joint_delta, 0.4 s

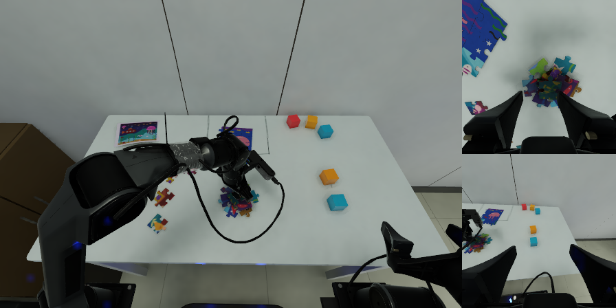R joints -4 -3 -28 -5 63 -2, 106 -334 251, 84 -15 -51, -10 -99 13, 100. L joints -47 124 -89 4 57 5, 299 -3 45, 4 1 -100, -82 -56 -4, 64. Camera 9 0 617, 60 1 -80, 0 -100 -1

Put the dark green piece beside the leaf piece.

L480509478485515489499
